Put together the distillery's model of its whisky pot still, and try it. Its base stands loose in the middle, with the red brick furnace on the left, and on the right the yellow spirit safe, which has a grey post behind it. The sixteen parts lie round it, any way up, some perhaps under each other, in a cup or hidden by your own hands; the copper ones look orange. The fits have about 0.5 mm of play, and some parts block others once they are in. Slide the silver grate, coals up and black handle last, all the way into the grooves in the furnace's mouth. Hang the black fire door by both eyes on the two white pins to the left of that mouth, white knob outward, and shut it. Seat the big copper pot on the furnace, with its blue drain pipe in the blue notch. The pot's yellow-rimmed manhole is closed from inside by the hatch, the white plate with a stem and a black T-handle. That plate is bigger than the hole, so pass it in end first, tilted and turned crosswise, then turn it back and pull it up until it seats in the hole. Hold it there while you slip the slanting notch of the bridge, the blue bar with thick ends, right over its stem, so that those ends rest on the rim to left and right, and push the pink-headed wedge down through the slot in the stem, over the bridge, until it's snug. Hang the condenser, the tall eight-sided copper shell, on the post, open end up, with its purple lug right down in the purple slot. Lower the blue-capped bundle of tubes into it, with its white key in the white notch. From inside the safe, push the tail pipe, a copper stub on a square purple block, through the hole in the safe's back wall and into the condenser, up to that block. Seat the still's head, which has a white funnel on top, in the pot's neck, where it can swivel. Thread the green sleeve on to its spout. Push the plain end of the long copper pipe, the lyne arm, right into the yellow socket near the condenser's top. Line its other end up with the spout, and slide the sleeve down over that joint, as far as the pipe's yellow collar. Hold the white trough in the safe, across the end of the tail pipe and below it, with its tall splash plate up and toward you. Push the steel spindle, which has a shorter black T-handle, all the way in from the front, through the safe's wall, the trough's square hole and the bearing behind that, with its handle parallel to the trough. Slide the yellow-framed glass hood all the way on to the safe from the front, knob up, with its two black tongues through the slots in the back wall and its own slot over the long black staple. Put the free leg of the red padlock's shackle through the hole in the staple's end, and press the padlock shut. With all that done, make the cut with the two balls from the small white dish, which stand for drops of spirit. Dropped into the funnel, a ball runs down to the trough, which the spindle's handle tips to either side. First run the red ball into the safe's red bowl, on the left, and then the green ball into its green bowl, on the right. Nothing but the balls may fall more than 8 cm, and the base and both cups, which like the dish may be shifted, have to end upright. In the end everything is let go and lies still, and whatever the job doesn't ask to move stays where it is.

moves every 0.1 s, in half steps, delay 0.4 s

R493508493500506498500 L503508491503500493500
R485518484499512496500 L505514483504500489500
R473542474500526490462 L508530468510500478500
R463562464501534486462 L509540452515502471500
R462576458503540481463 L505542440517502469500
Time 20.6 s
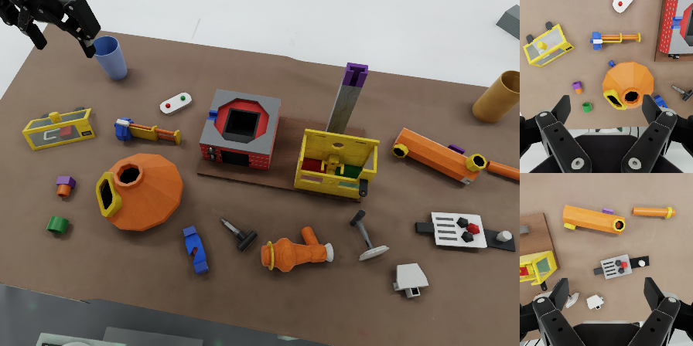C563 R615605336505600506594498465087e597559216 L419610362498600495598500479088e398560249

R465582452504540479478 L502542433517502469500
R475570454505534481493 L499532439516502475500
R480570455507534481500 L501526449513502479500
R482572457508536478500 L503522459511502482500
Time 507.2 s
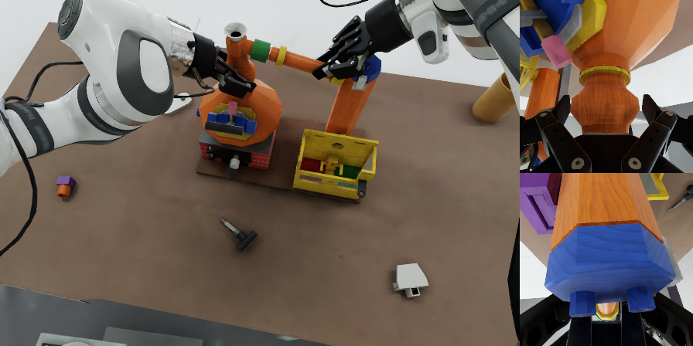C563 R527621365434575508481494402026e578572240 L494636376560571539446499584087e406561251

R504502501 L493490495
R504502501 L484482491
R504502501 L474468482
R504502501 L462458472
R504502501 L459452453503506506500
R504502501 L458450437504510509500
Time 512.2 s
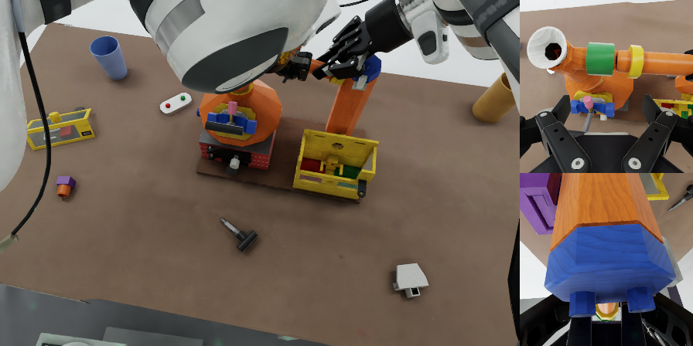C563 R527621365434575508481493402026e578572240 L501618360492589545598516485087e415563253

R504502501 L527524526500510500500
R504502501 L525524526500510500500
R504502501 L525520524500510500500
R504502501 L526518522500510500500
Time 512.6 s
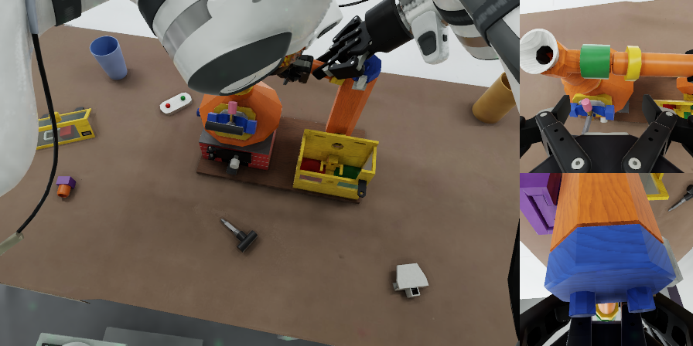C563 R527621365434575508481493402026e578572240 L502620361492589545597518484087e416564254

R504502501 L526514518500510500500
R504502501 L528512517502510500500
R504502501 L526512518502510500500
R504502501 L525512516502510500500
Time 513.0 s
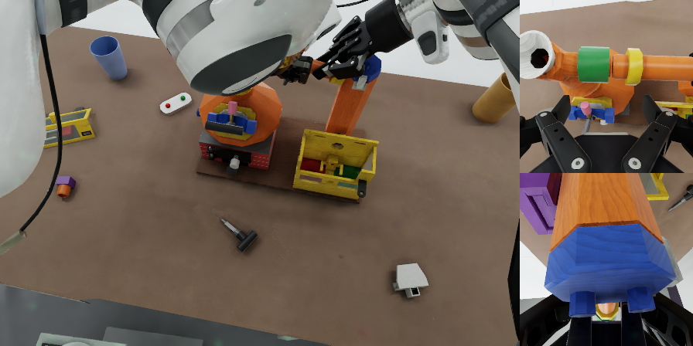C563 R527621365434575508481493402026e578572240 L502622362491589545597518484087e416564255

R504502501 L521512514500508500500
R504502501 L516508509500506500500
R504502501 L511502504
R504502501 L506498499
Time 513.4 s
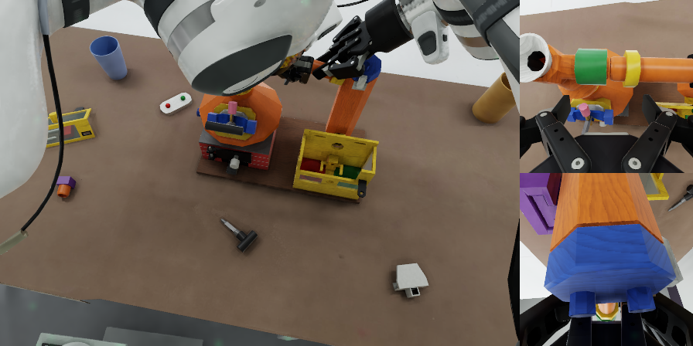C563 R527621365434575508481493402026e578572240 L503622363492589545597517483087e417565255

R504502501 L501496496
R504502501 L497496496
R504502501 L495498497
R504502501 L495500497
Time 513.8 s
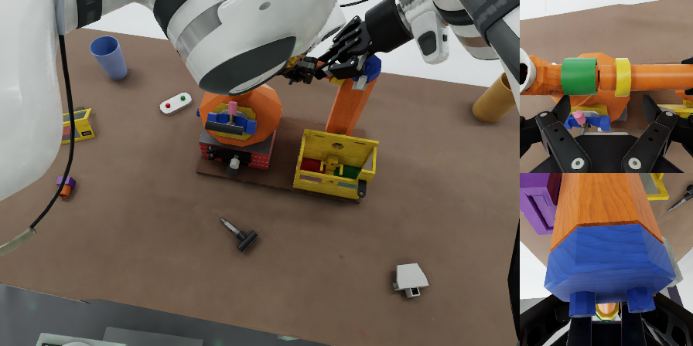C563 R527621365434575508481493402026e578572240 L506624365494589546596518480087e418565257

R504502501 L495500495
R504502501 L497500494
R504502501 L497500494
R504502501 L497500494
R504502501 L497500494
R504502501 L497500494
R504502501 L497500494
R504502501 L497500494
R504502501 L497500494
R504502501 L497500494
R504502501 L497500494
R504502501 L497500496
R504502501 L498498500
R504502501 L501498504
R504502501 L501496506
R504502501 L501498506
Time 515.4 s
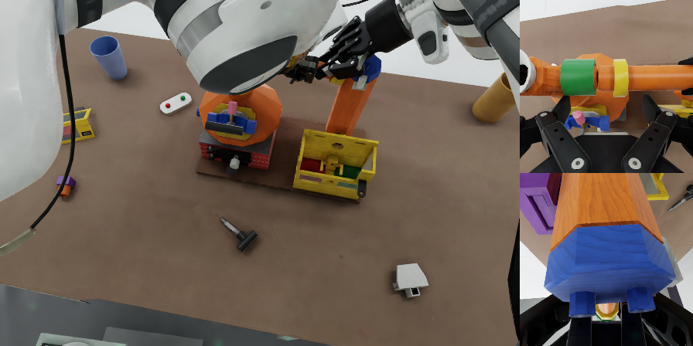C563 R527621365434575508481493402026e578572240 L506623365494588546596517479087e418565257

R504502501 L501498506
R504502501 L501498506
R504502501 L501498506
R504502501 L501498506
R504502501 L501496506
R504502501 L501496506
R504502501 L503498506
R504502501 L503500506
R504502501 L503502506
R504502501 L503504506
R504502501 L503504504
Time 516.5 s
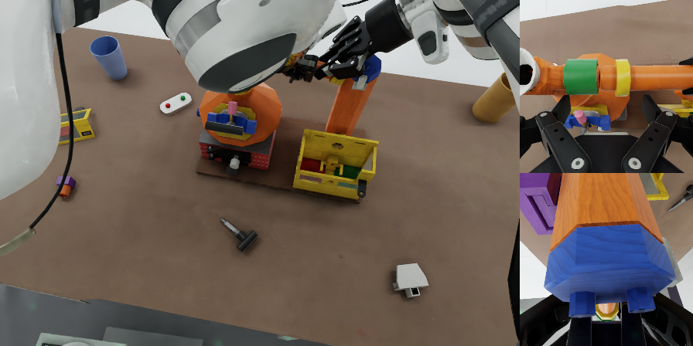C563 R527621365434575508481493402026e578572240 L505623365494589546596517480087e418565257

R504502501 L505504503
R504502501 L505504503
R504502501 L505504503
R504502501 L505502503
R504502501
R504502501
R504502501
R504502501
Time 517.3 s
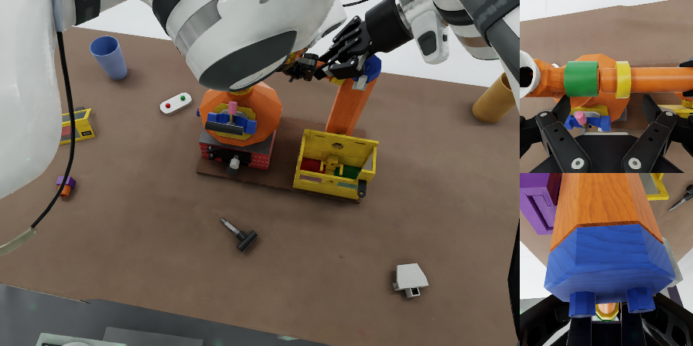C563 R527621365434575508481493402026e578572240 L505623366494589546596517480087e418566257

R504502501
R504502501 L500500498500500502500
R504502501
R504502501
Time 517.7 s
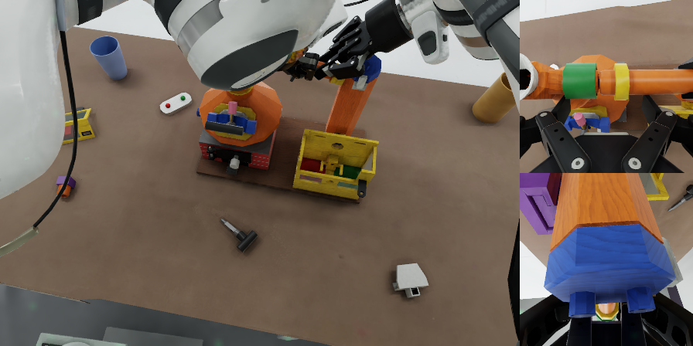C563 R527621365434575508481493402026e578572240 L506623366494589546596517480087e419566257

R504502501
R504502501
R504502501
R504502501
R504502501
R504502501
R504502501 L501498504
R504502501 L501498504
R504502501 L501498504
R504502501
R504502501
R504502501
R504502501
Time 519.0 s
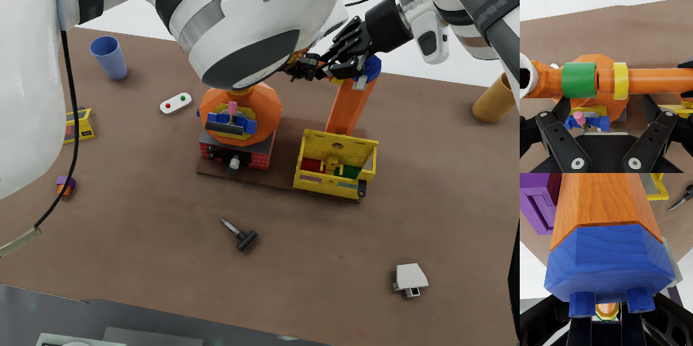C563 R527621365434575508481493402026e578572240 L506623366493589545596518480087e419566258

R504502501
R504502501
R504502501
R504502501 L500500498500500500460
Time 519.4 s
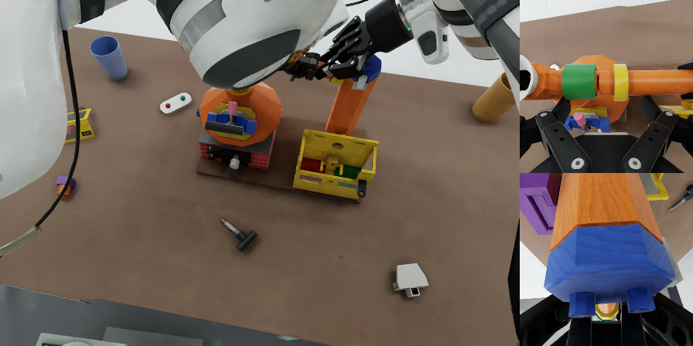C563 R527621365434575508481493402026e578572240 L506623366493589546596518480087e419566258

R504502501 L500500500500500500460
R504502501 L498500500500500500460
R504502501 L498500500500500500460
R504502501 L502500500500500498460
R504502501 L502502500500500498460
R504502501 L500502500500500498460
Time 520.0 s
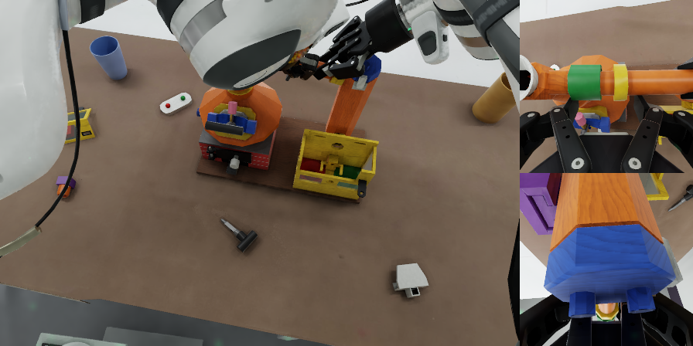C563 R527621365434575508481493402026e578572240 L506623366493589546596518480063e419566258

R504502501 L500502500500500498460
R504502501 L500502500500500498460
R504502501
R504502501
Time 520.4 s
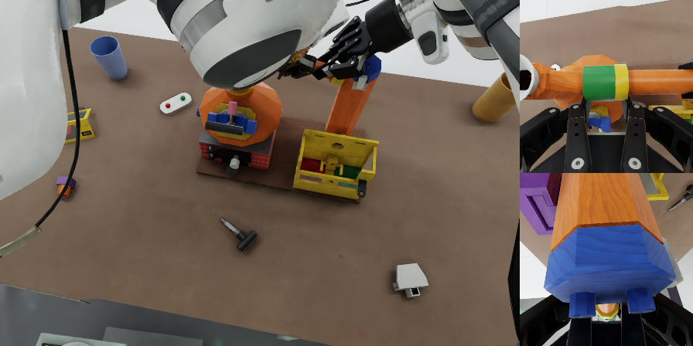C563 R527621365434575508481493402026e578572240 L506623366493589546596519480042e419566258

R504502501
R504502501
R504502501
R504502501
R504502501
R504502501
R504502501
R504502501
R504502501
R504502501
R504502501500500498522 L500502500500500500521
R504502501500500498522 L500502500500500500521
R504502501500500498522 L500500500500500500521
R502502502502500498516 L500502498500500500514
R496502501 L497500496
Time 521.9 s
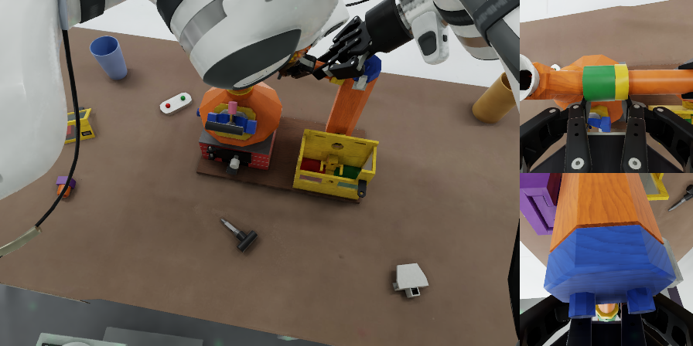C563 R527621365434575508481493402026e578572240 L506623366493589546596519480042e419566258

R492502501 L497498496
R492502501 L498498498
R492502501 L498498498
R492502501 L498498498
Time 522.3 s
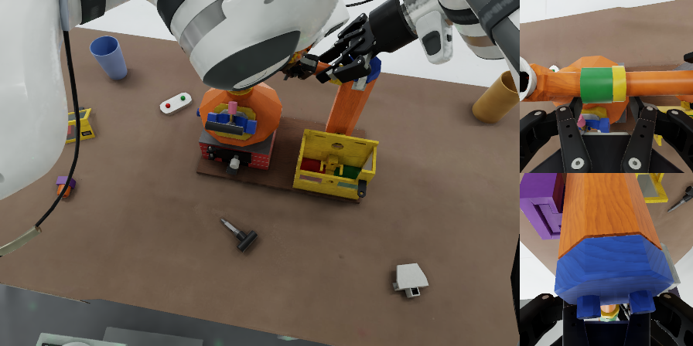C563 R529621365434575508481493402048e578572240 L506623366494588546596518479062e419566258

R494502503 L498498498
R499502504 L498498498
R503502504 L498498498
R505502503 L498498498
R504502501 L498498498
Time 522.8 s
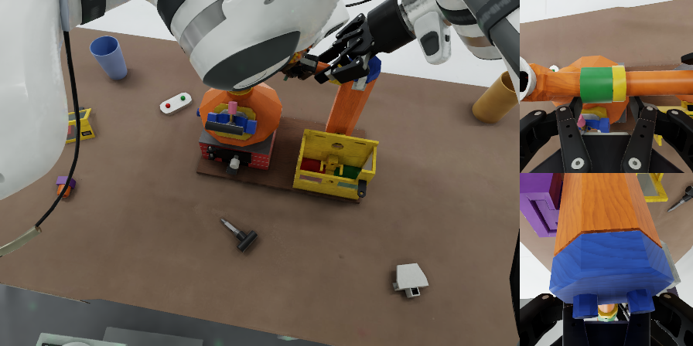C563 R528621365434575507482493402048e578572240 L506623366493588546596518479062e419566258

L498498498
L498496498
L500496498
L500496498
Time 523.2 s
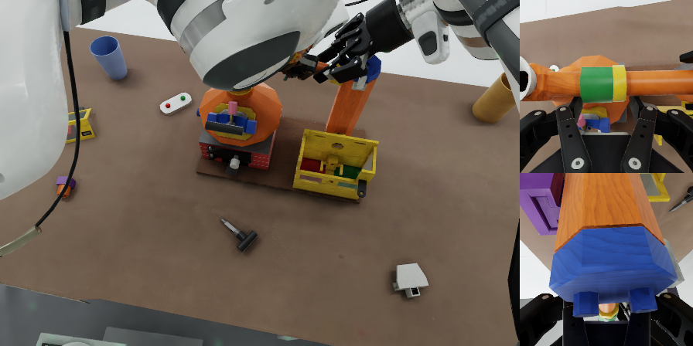C563 R528621365435575508481494402048e578572240 L506623366493589546596518479062e419566258

hold
hold
hold
hold
R506492499 L500496490
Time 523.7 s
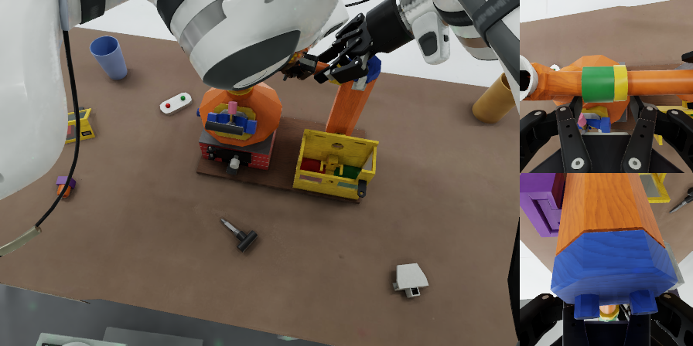C563 R528621365435576508481494402048e578572240 L506623366493589546596518479062e419566258

R512484498 L499494482
R524470496 L499484472
R531456494 L499476464
R541442491 L498468458
R547432487496496499500 L498460456
R550420485494496499500 L494454454496498499500
R554412484493496497500 L487452453492498499500
R555410480493496495500 L470460461487498498500
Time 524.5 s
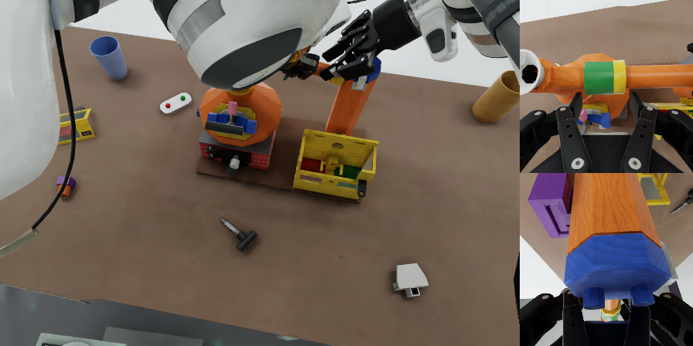C563 R531619366435576510480495402048e578571240 L506620364493589546596519479062e418565256

R555410476491496494500 L455468467486498499500
R548420475493496493500 L453480478487500498500
R551432468493496493500 L435498487486500499494
R556442463493496493500 L420516494484500499494
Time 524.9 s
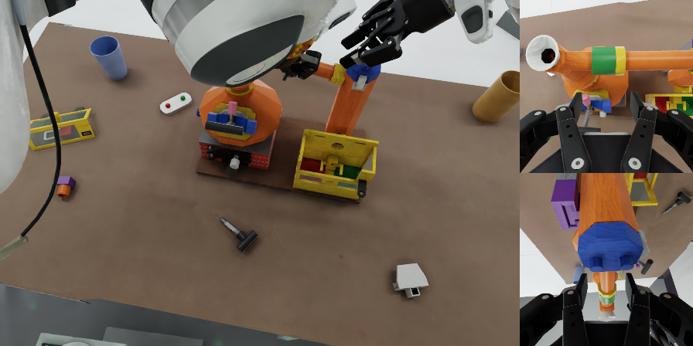C563 R539609364436576508481494402048e581571240 L504613357492590544596518481062e416564253

R560448459491496494500 L409530494484500499494
R564456452491496494500 L406540495484500499500
R569466445493496493500 L405548493483500497500
R572472440493494493500 L407552493483500497500
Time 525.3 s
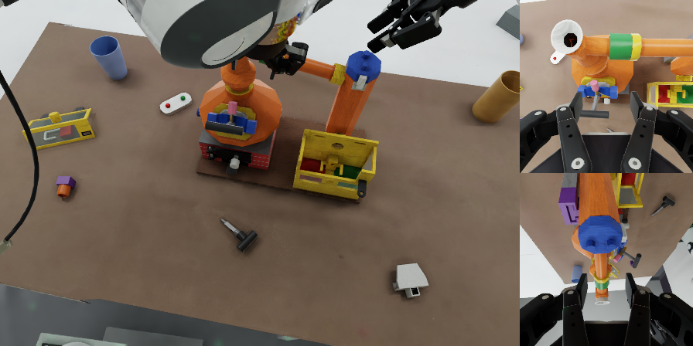C563 R546598360438578505482493402048e584571240 L498609353493593537597515482059e412562250

R552478450493494497500 L432540494487502498500
R552488448494494499500 L434542496489502498500
R557498445496492499500 L434544496489502496500
R565502435496492499500 L424552498487502496500
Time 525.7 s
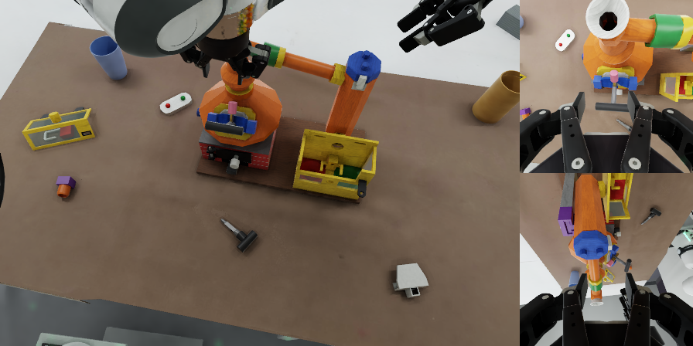C563 R556593354441581502483490402048e587569239 L484614353493596527598512483056e408561248

R551500444496492501500 L439540499491502496500
R548504440494490503500 L435542500491502496500
R548510438494490501500 L435544500489502496500
R554518437496490499500 L427550499487502496500
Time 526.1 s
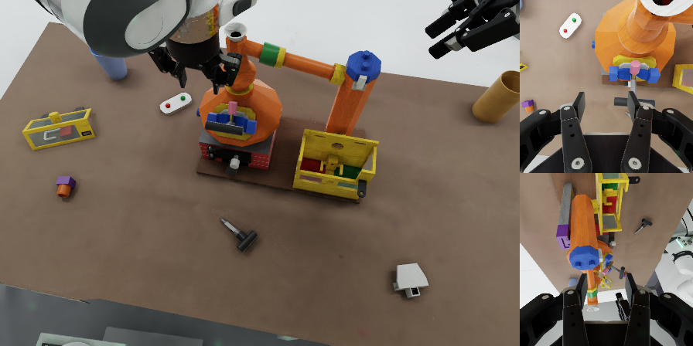C563 R565592349444583500482488402048e590567236 L474620352492598519598511484056e404560246

R539514448496490501500 L441540501491502496500
R531518450496492503500 L439542499491500496500
R528526452496492503500 L435544498489500496500
R530536452496490501500 L427550499487500496500
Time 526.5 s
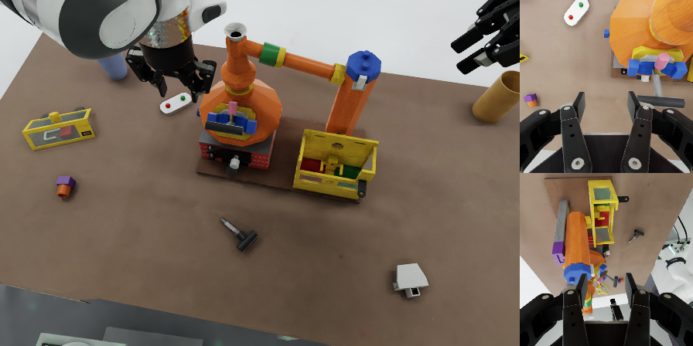C563 R574593343446584498483486402048e593565232 L463626352493599512598509485056e401560244

R518526462498492502500 L441540499491502496500
R513526469500492502500 L439542499489502496500
R508528476502494502500 L436544497489500496500
R510532476502494502500 L426550497487500496500
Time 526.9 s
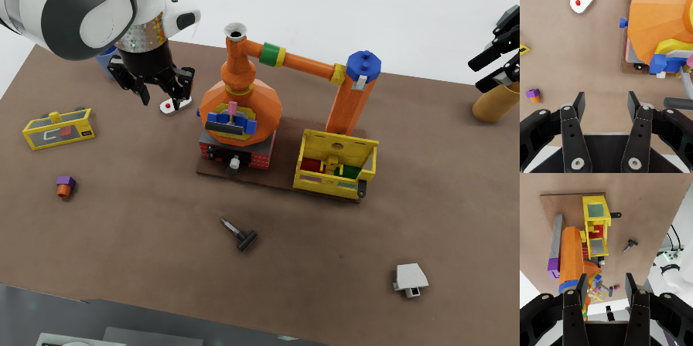C563 R581598337447585495484484403048e595563229 L454632352493600504599507486056e400560244

R504522479502494502500 L441540499489500498500
R503516481503494504500 L439542499489500498500
R501512484503494504500 L437546499487500498500
R501512486 L427552499486500499500
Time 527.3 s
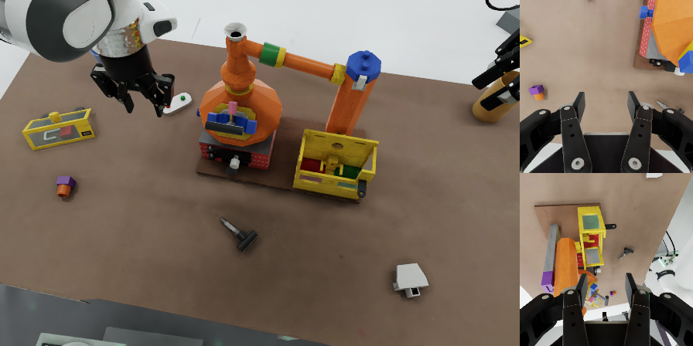C563 R585603334448585492485482403048e596562226 L444638352494600497599505487056e398560245

R500506488 L442544503487500498500
R498500488 L440548507486500499500
R496494489 L438552507486500499500
R496490491 L428558509484500499500
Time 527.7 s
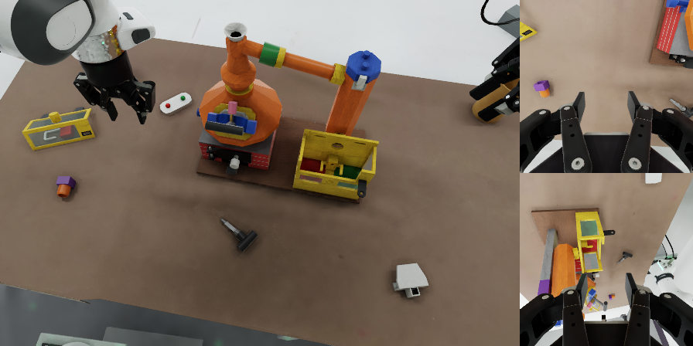C563 R586608333449585491486481403048e596562225 L434644351495599491599504489056e397560246

R496488491 L443548510487500498500
R496490491 L439548511486500499500
R499490492 L435550510484500499500
R499494494 L426554509482500499500
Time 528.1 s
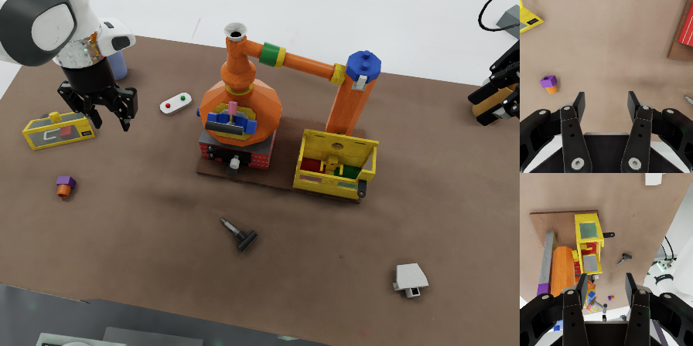C563 R586609332448585491486481403048e597562224 L424649350496599484599503490056e397560247

R499498496 L441544513488500500500
L438544515486500501500
L434542516486500501500
R498502502 L424546516484500499500
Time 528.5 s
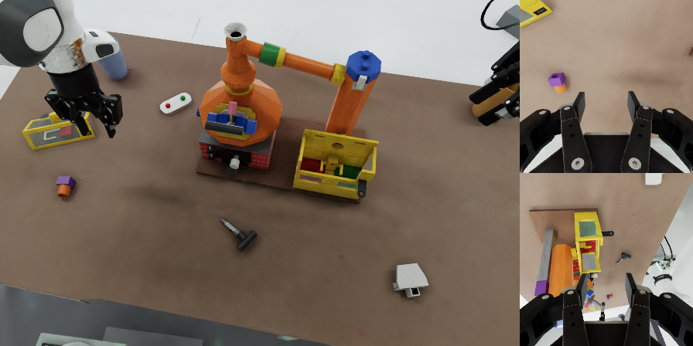C563 R586608332448585491488482402048e597561223 L414656350497597476600501492056e397561251

L438538519487500498500
L434538516486498499500
L429540511484498501500
L426540509482500501500
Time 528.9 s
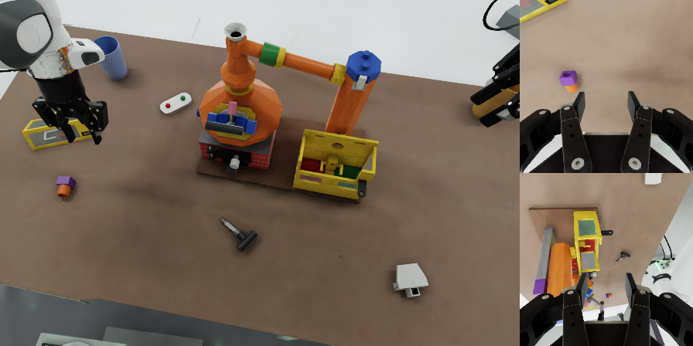C563 R586608331447585491488483402048e598561222 L404662349497595470600501493056e397562256

L427550501482500501500
L434556496482500501500e495526560
L448552495484500501500e493522552
L464550494486500501500
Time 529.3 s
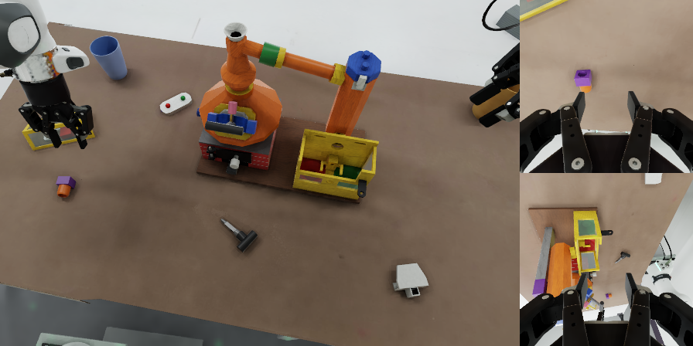C563 R586608331447585491489483402048e598561222 L394666349498593463600500495056e397563261

L477544494490502500500
L485540495492504501500
L491536496494504501500
L491534496494504501500
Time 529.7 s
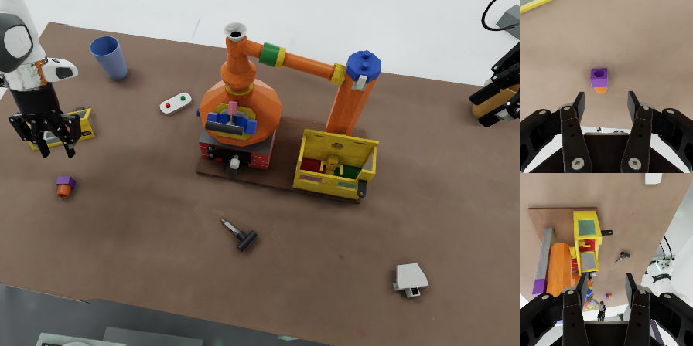C563 R586608331447585491489483402048e598561222 L385673346499589455600500498056e397566266

L491534496
L491532496
L491532496
L491534496
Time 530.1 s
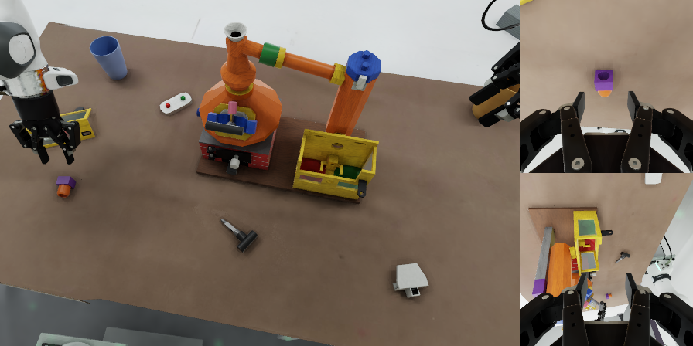C563 R586608331447585491489483402048e598561222 L384677344500587451600500498056e397567269

L492530499
L491528504
L491522508
L492520510
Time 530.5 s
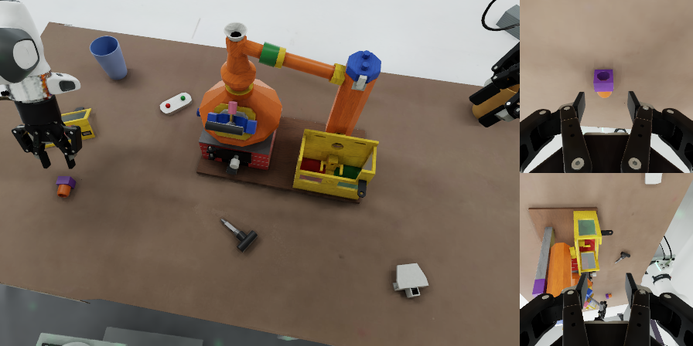C563 R586608331447585491489483402048e598561222 L384679342500586449600500498056e397567270

L492518510
L492518510
L491516508
L493514505
